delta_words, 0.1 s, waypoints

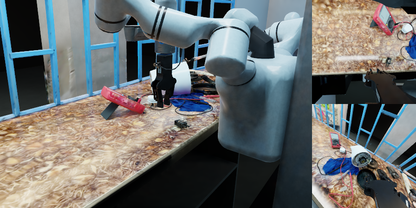R 302 225 1258, -76 57 32, 12 -37 92, 46. L 22 251 756, -1 100 -1, 63 2 78, 27. Camera 372, 0 32 95, 100 0 0

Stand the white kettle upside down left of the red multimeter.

R left 27 up 4 away 3 tipaway 8 ccw 3 tipright 2 close 5 L left 31 up 8 near 38 tipaway 1 ccw 1 tipright 1 close 1
